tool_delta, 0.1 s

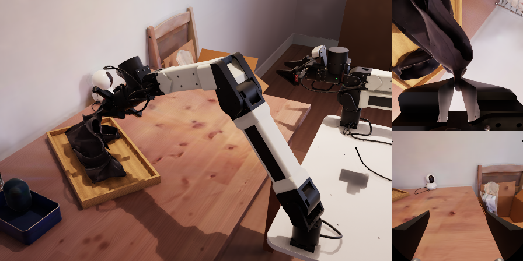R 305 553 1331, -88 6 47, 47 4 88, 88. L -271 574 1046, -77 56 31, -64 -68 -36, 9. Camera 717, 0 52 86, 100 -1 0

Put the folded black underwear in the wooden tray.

R500500500 L498476499501500497491
